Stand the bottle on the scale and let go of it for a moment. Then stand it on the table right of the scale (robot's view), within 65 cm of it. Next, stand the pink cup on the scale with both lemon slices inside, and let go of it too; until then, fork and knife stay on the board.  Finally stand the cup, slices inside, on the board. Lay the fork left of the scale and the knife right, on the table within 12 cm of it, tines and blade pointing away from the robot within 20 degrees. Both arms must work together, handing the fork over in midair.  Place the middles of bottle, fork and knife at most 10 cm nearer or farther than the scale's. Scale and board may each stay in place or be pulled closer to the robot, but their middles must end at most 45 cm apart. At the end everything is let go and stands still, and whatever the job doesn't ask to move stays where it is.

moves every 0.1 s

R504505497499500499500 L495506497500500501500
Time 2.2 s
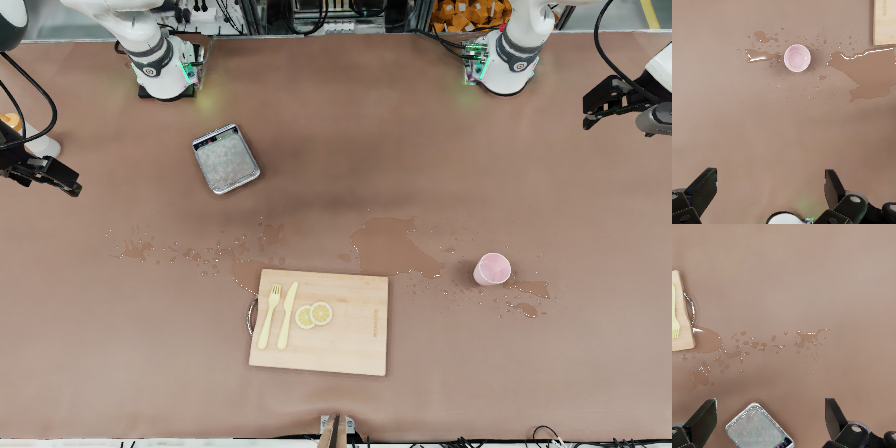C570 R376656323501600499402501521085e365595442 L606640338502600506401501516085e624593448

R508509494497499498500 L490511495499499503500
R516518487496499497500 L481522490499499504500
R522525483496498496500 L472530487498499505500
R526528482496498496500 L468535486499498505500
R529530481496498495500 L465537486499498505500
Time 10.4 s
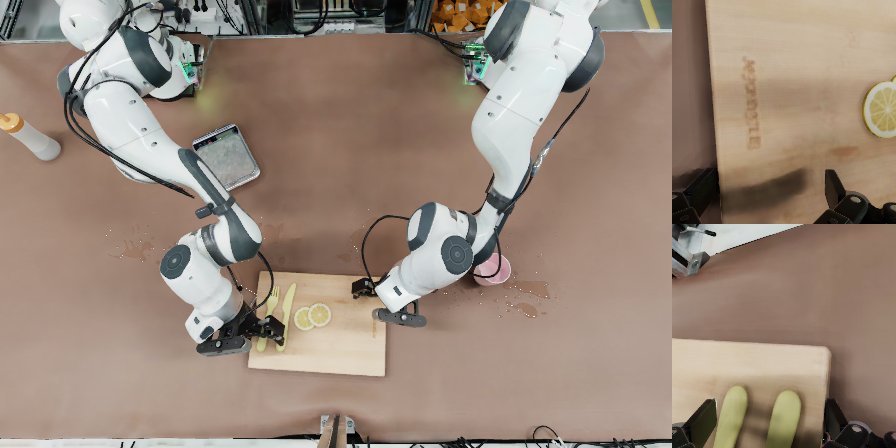C570 R452759262536585461407535490085e386661388 L515759291461592492408462512085e594652391

R533478510 L471477496
R536477512 L470475495
R538476515 L469473495497499502500
R538478523503501498500 L469474501497499502500
R538480530503501498500 L469476508497499502500
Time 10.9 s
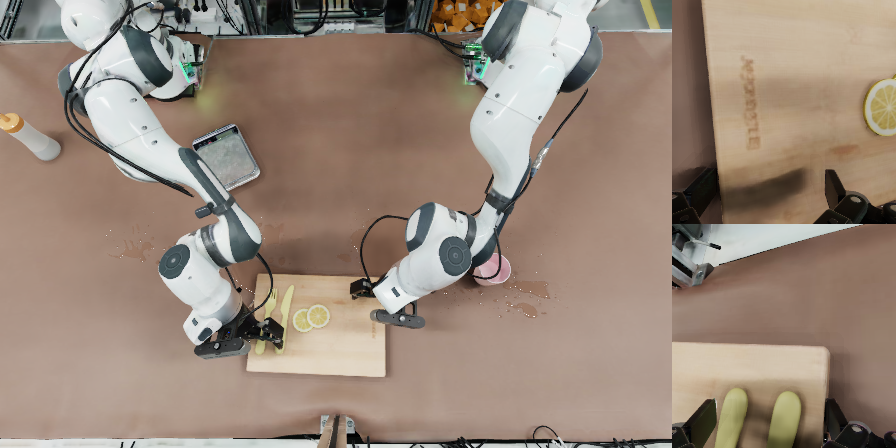C570 R452756260535584459406534490085e387661388 L514758291462592493408463512085e593652392

R538482546504501498500 L470477524497499502500
R539484561504500498500 L470477538497499502500
R539484559504500498500 L471475535497499502500
R539483560504500498500 L471472537498499503500
R539482565504500497500 L471471544498499503500
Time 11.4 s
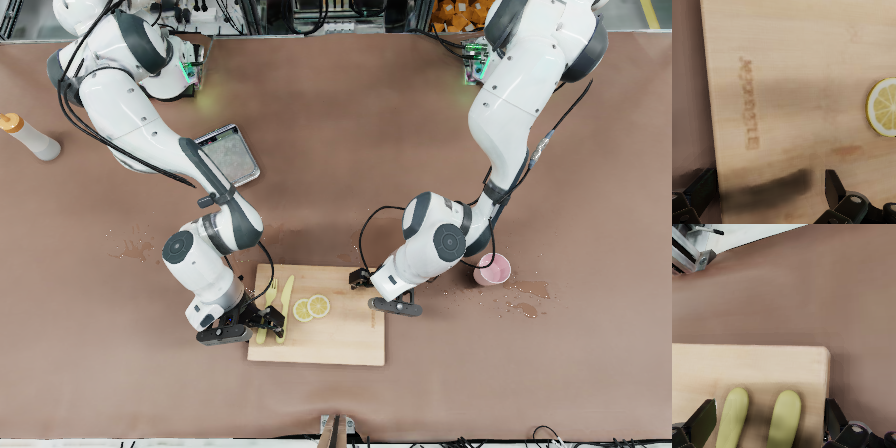C570 R452756268534584459406533490085e387653390 L514759298463593492407465512086e593646394

R538482557504500497500 L470471535498499504500
R537483565504500497500 L470470542498499504500
R537483563505500497500 L470470540498499504500
R537483570504500496500 L470470547497498505500
R537483561504500496500 L470470538497498505500
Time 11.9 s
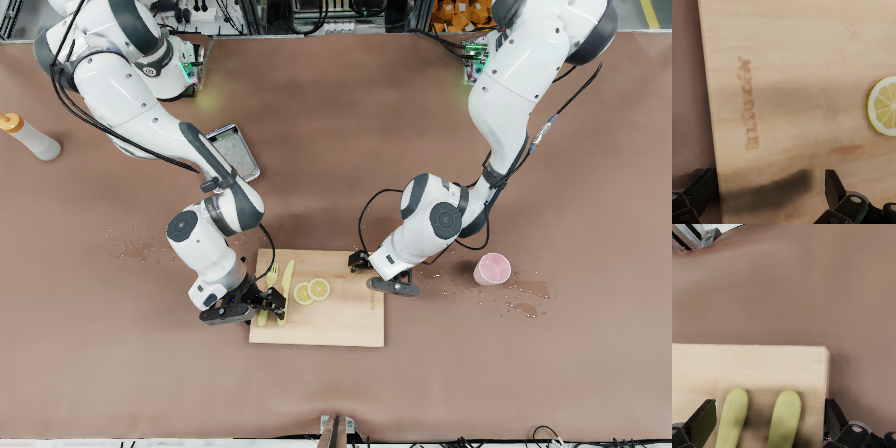C570 R452756278533585459406532490085e387644393 L514759309464593492407465512086e594638397

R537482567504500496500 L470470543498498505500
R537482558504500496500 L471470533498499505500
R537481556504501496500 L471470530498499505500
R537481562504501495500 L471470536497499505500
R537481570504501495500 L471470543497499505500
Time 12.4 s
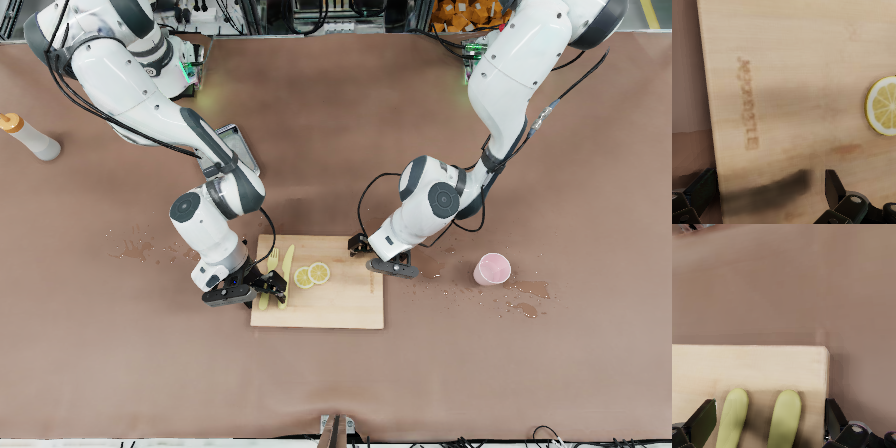C570 R452756287533585459406532490085e387638396 L514759319464593493407465512086e594632400

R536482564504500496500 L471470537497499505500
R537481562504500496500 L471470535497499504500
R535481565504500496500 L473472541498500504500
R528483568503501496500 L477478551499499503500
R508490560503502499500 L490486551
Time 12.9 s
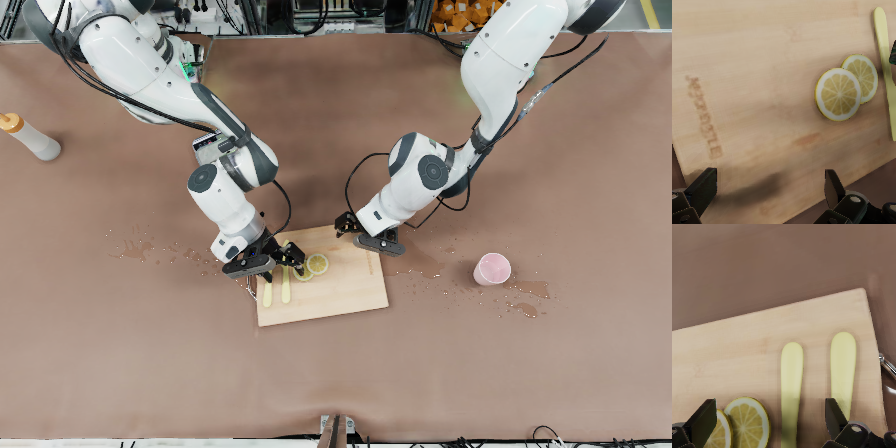C570 R465753305539584461408537488085e390630401 L503753331458590490409460514085e593626405

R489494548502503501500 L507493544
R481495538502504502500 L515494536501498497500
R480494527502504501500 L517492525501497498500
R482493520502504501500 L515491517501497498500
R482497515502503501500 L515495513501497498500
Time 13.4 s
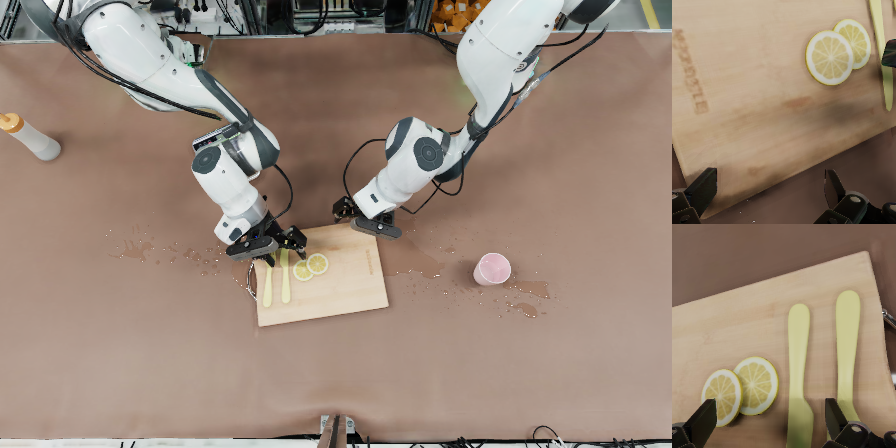C570 R465753314538584461408537488085e391627404 L503754339459591490409460515085e593623408

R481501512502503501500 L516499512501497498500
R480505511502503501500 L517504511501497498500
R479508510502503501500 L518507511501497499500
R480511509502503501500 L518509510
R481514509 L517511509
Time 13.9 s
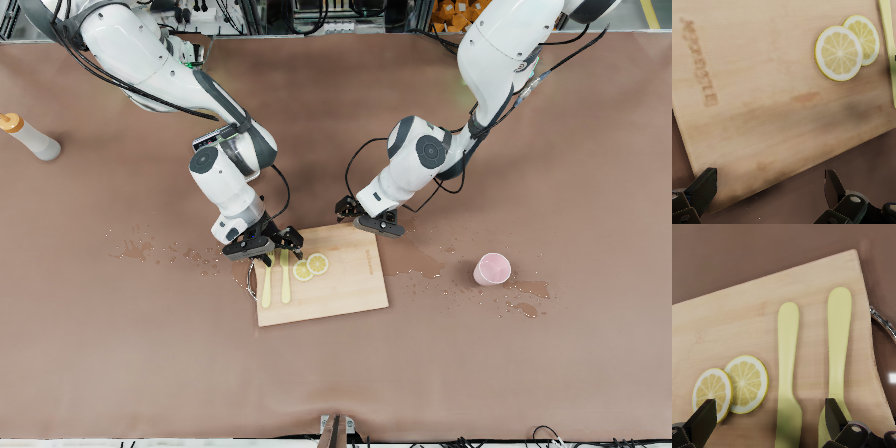C570 R463754314538584461408536489085e390627404 L505755340459590489409460513085e594623408

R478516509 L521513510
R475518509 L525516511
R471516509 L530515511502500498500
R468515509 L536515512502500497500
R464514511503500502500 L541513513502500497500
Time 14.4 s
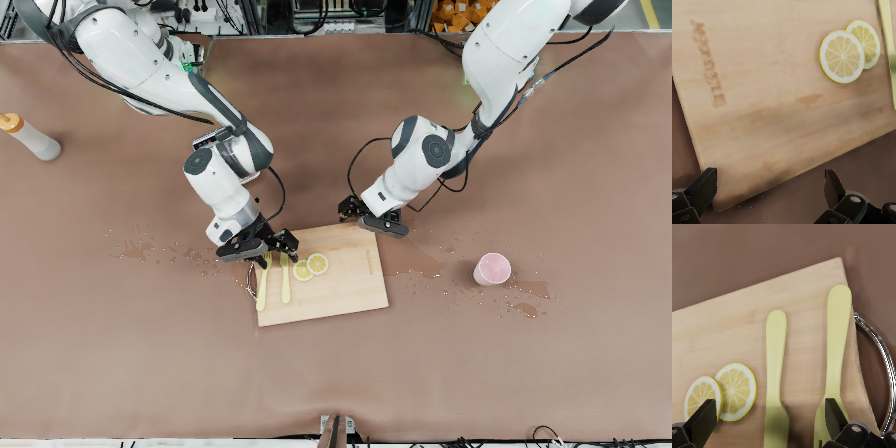C570 R459754312538583459408538491085e387627403 L507755340457590488410459513085e596623407

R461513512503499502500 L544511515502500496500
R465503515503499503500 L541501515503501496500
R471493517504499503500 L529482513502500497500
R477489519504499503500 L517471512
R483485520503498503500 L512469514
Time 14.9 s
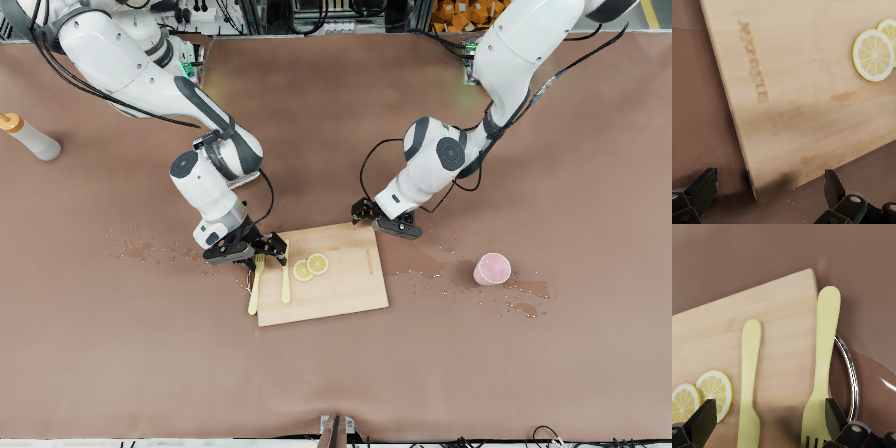C570 R452753310538583459408538492085e383626402 L515756339459590489409460512085e600621407

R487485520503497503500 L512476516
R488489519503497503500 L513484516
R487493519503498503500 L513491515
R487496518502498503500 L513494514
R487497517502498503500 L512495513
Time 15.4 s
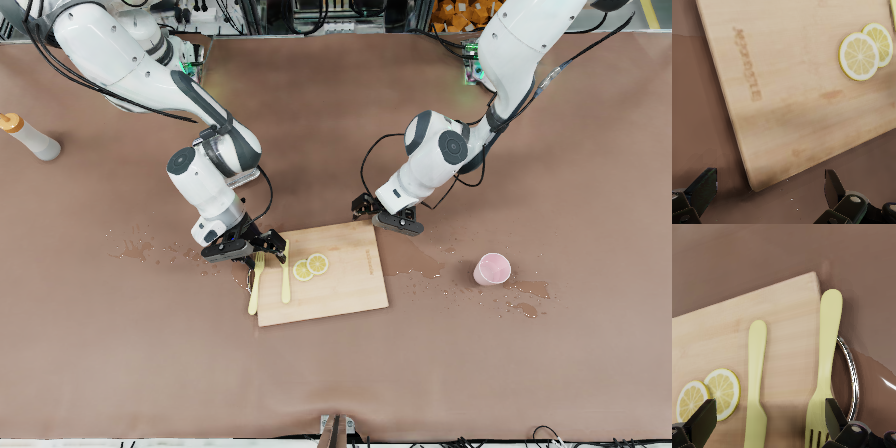C570 R453751311538583459408538492085e382624403 L515752340459590489409460513085e600618409

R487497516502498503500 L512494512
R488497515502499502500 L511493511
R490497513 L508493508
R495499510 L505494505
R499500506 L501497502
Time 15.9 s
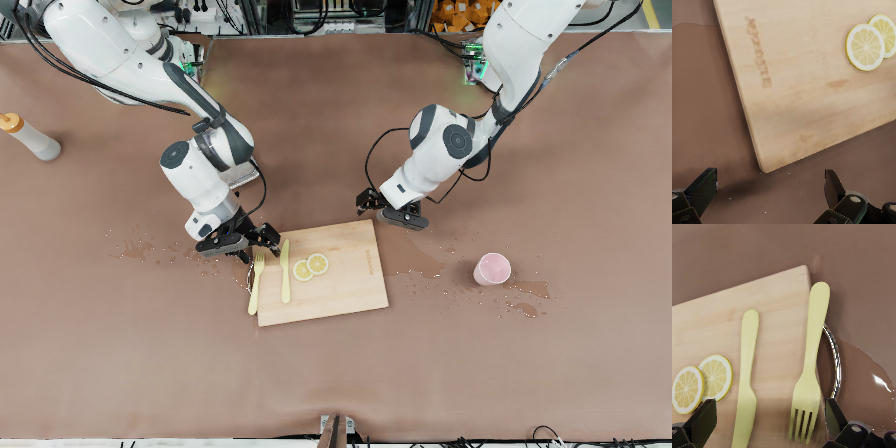C570 R449750315537585461407536490085e380621405 L518751343461591490408462512085e602615412

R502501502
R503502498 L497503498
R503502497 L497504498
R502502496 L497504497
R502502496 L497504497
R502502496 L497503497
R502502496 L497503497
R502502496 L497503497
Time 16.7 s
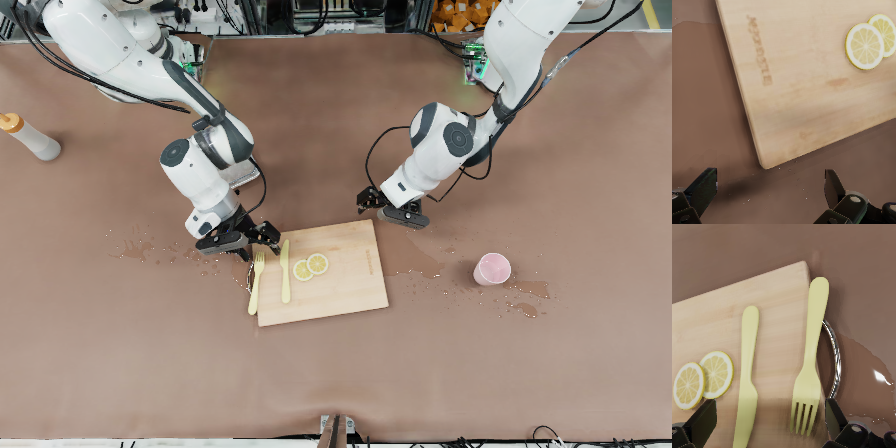C570 R449750316537585462407536491085e380620406 L519750344461592490408462511085e602615412

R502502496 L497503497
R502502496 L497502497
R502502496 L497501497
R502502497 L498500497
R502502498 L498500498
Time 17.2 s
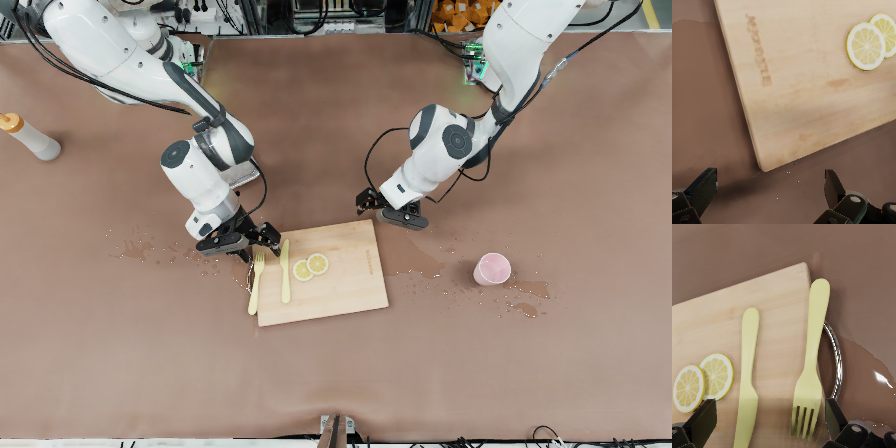C570 R449750315537585462407536491085e380620405 L518751344461591491408462511085e602615411

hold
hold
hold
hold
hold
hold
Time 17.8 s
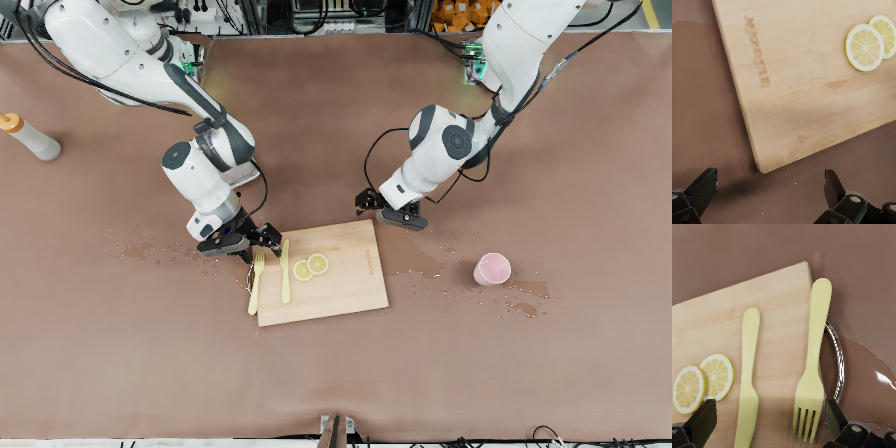C570 R450750315537585462407537491085e380621405 L518751343460591490408461511085e602616411

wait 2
R498499500
R498501492507500504500
R498503485514501507500
R499504473520501510500
R502502462522502510500
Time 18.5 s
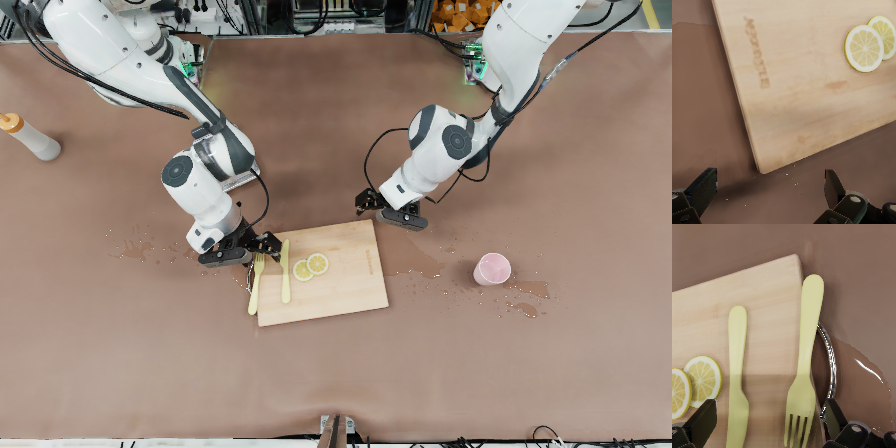C570 R448752312530592474405530496085e382622405 L518751343460591490408461511085e602616411

R504504462522501510500
R506510464521501510500
R506519472515501507500
R507524480508501504500
R507526488504501501500
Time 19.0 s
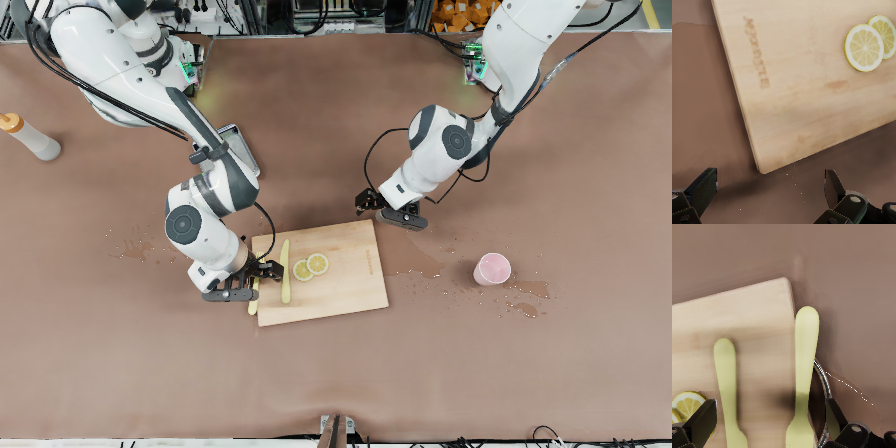C570 R448753302521597493402521501085e386631399 L518751343460591490408461511085e602616411

R506523495
R504514498
R504506498
R505501498
R506499499
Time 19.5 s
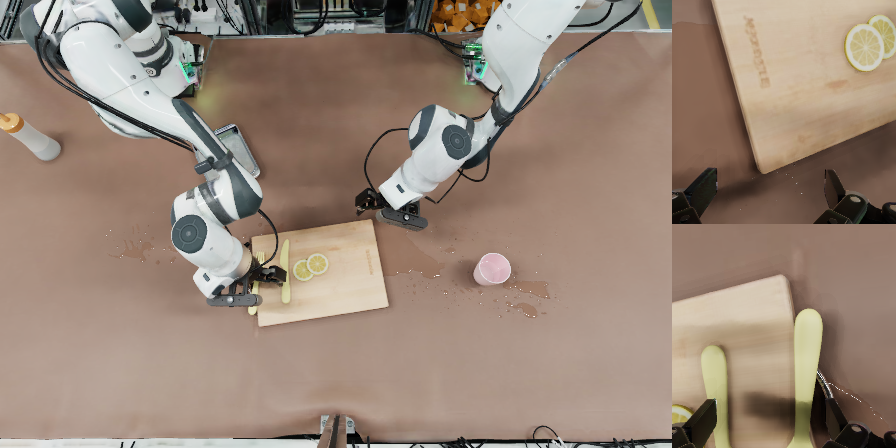C570 R449758301521597494402522502085e387635397 L518751343460591490408462512085e602616411

R509500500
R512501500
R514502500
R515503499
R515503498
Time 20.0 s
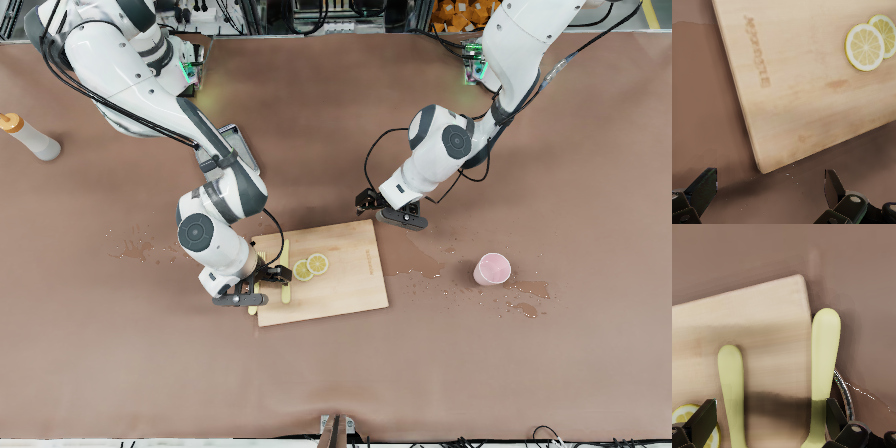C570 R453757301522597494402522502085e388636397 L518751343460591490408462512085e602616411

R514504498
R514504498
R514505499
R513505499
R511505499
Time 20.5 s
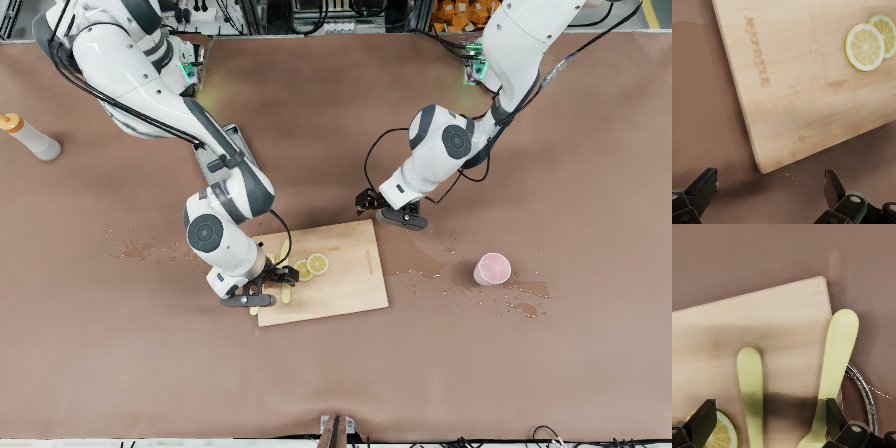C570 R457756301522597493402522501085e390638397 L518751343460591490408462512085e602616411

R508506500
R505506500
R500503501
R496500501
R496491501
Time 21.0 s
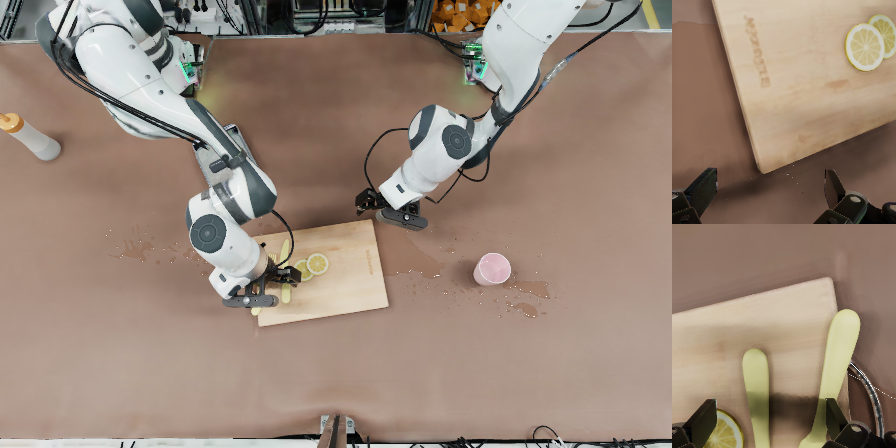C570 R458756300522597493402522502085e391638397 L518751343460591490408462512085e602616411

R495483502
R496475503
R496469504
R496474505
R497483506
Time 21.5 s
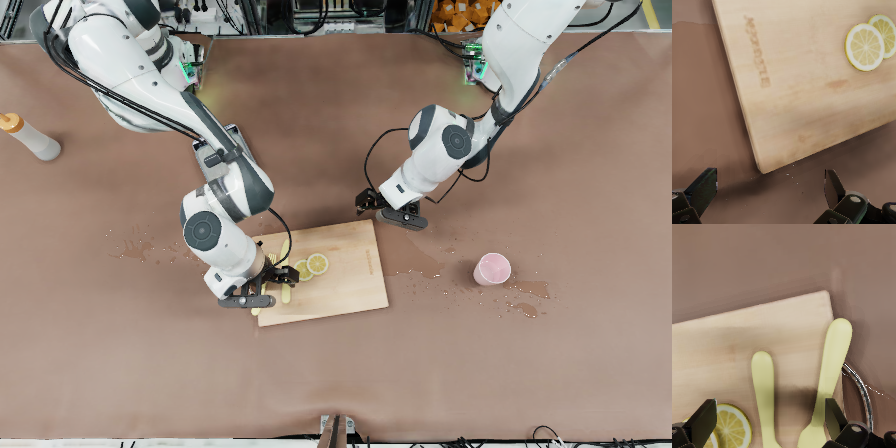C570 R458749299521597493402521501085e390636398 L518751343460591490408462512085e602616411

R497491507
R497497508
R497499508
R497499508
R498498507
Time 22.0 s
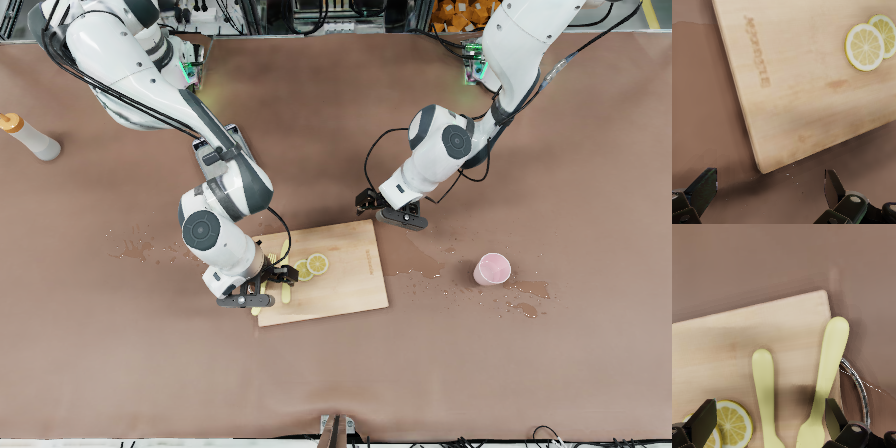C570 R457749300521598494402521502085e390635398 L518751343460591490408462512085e602616411

R498498506
R499497505
R500497504
R501498503
R501499502
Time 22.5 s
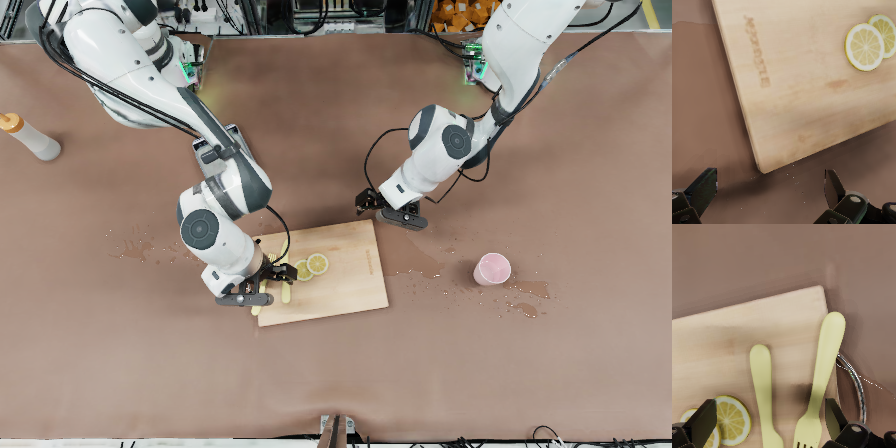C570 R457748301521598495402521502085e389634399 L518751343460591490408462512085e602616411

hold
hold
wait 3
R501490499500501500500
R501480499500503501500
R494468503501505501500
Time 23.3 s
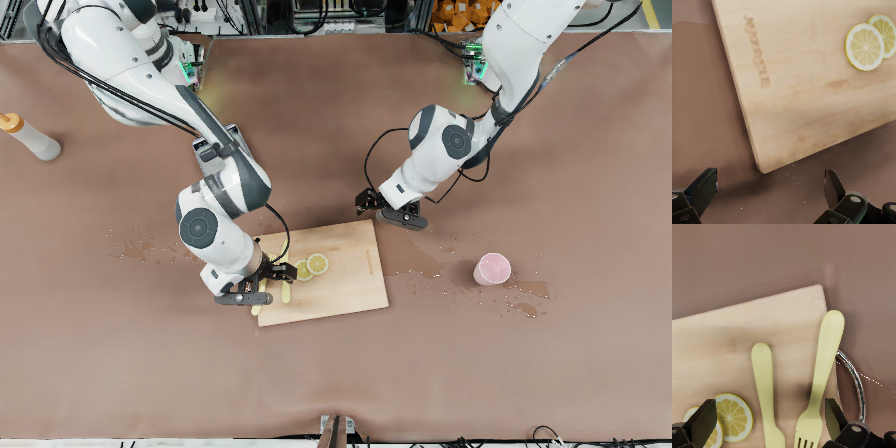C570 R457747301521598495402521503085e389633399 L518751343460591490408462512085e602616411

R488458507502505502500
R488466507501504502500
R477474513501504502500
R467483519502505501500
R460488523502506501500
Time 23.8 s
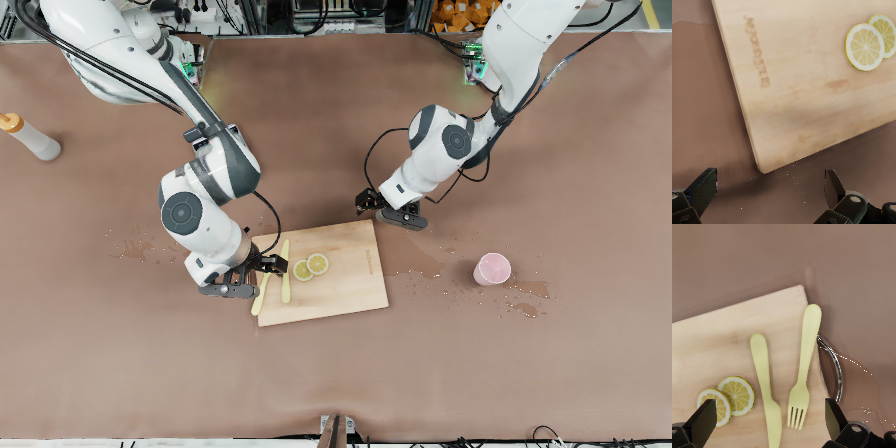C570 R452735303519598495402519508085e386625404 L518751343460591490408462512085e602616411

R455489525502507501500
R456488526502507500500
R458487526501507500500
R458488526501507499500
R458488525500507499500
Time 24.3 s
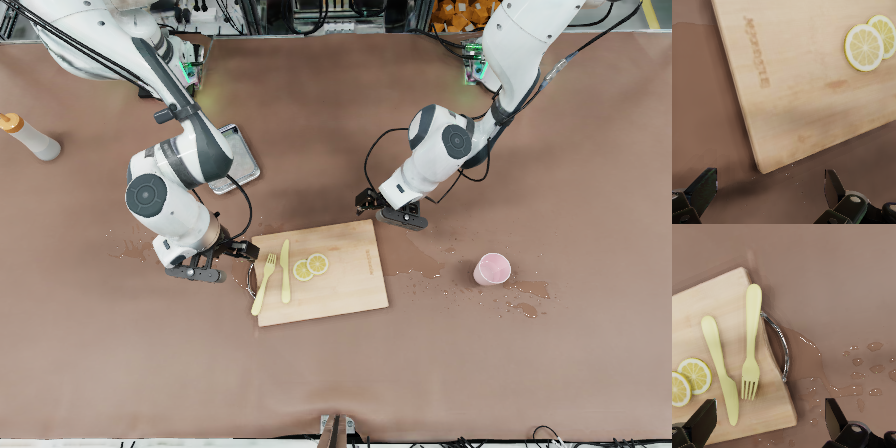C570 R434732313515599498403516517085e379614412 L518751343460591490408462512085e602616411

R458488524500507499500
R458488523500507499500
R458487523500507499500
R459487522500507499500
R459486521499506498500
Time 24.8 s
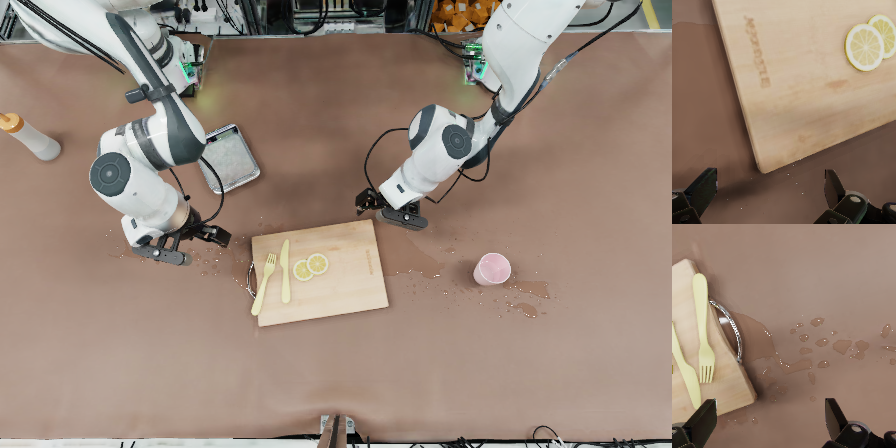C570 R418729323513599500404513526085e374605421 L518751343461591490408462512085e602616411

R459486521499506498500
R459486520499505498500
R458485520499505498500 L498495498499505498500
R458485520499505498500 L497489497499509497500
R459485520500505498500 L495485496499512495500
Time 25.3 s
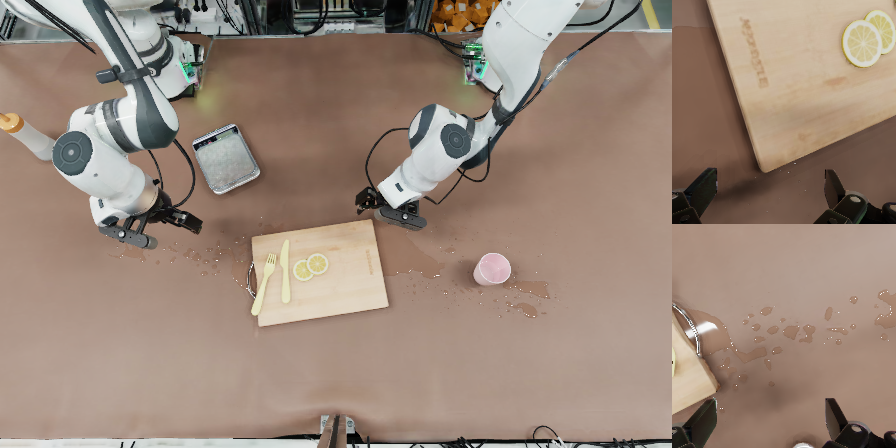C570 R402726331512599501407511534085e369600431 L518750344462592491408464517085e601615412

R460485521500505498500 L483485487498516494495
R461484521500505497500 L473488477498519493495
R461484522500504497500 L463495470497520492495
R460483522500504497500 L457503466497521493500
R460483522500504497500 L454512463496521493500
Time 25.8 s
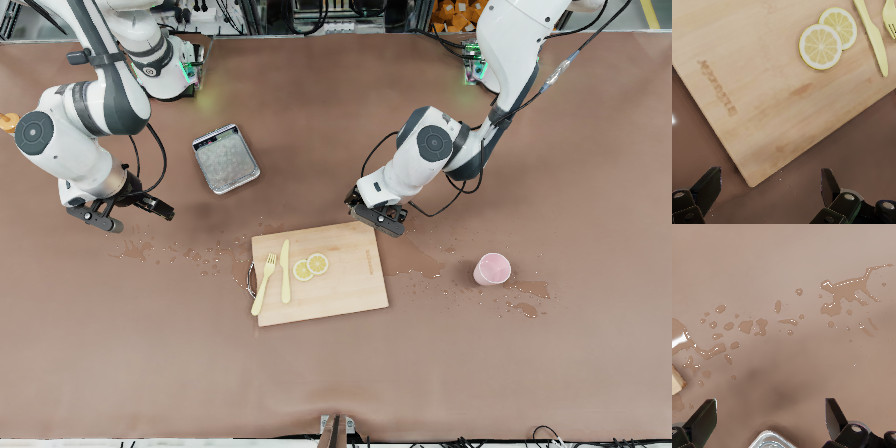C570 R388723339511599502409510540085e366596439 L512743339470595494411474538080e598615414

R460482521500505497500 L452519461496521493500
R461482521500505497500 L453523459495521494500
R461482521500505497500 L452523458495521494500
R462482521500504497500 L453522458495521494500
R461483520500504497500 L454520458494521494500
